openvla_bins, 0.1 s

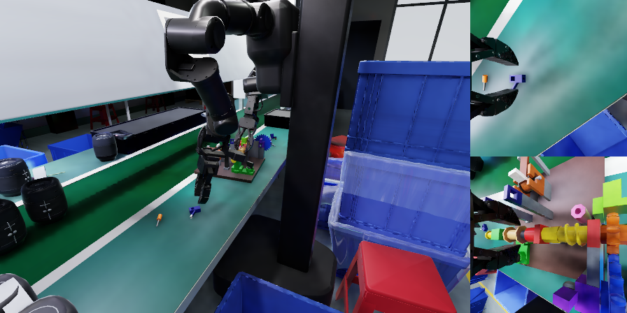R 34 -35 1190, -24 97 -4, 94 22 -28, 39. L -129 150 881, -26 92 28, 36 36 -86, 49. Camera 533, 0 -92 -38

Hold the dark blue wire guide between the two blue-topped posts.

128 128 128 128 128 128 96 126 136 130 128 128 128 122
